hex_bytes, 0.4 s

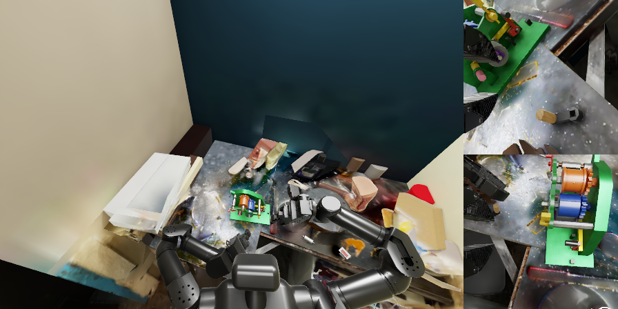R 225 925 421, -30 94 16, 95 32 -7, 30. L 61 1065 414, 18 75 64, -85 44 -28, 40. Camera 1192, 0 71 70, 100 0 0

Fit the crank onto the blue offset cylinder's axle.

800800800800800800B428E18597E962D9F17B29D3
